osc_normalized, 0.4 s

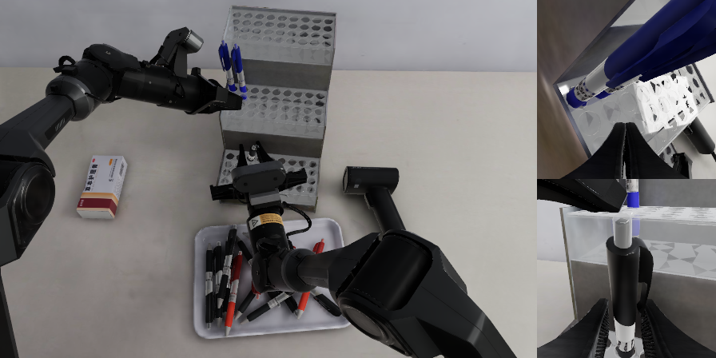R 454 67 91, 96 26 -2, 26 -96 -3, 23. L 504 95 165, 29 -78 -56, -52 -62 59, 0. Camera 12 5 718, 52 4 -85, 4 -100 -2

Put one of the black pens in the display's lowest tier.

[-0.143, -0.055, 0.030, -0.010, 0.022, 0.015, 0.54, 0.000, 0.000, 0.000, 0.000, 0.000, 0.000, 1.00]
